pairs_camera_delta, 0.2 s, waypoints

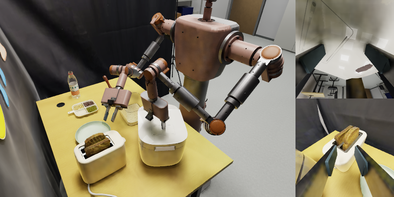R -190 99 942, -22 88 -42, -95 -11 28, 33. L 48 116 944, 14 73 67, -68 -42 60, 78. Camera 847, 0 -83 -56

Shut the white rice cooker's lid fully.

R: position x=+14 y=+14 z=-19 rotation rx=+0.0 ry=-0.5 rz=-0.1 grip=-1 | L: position x=+1 y=+6 z=+4 rotation rx=-0.1 ry=-0.2 rz=-0.3
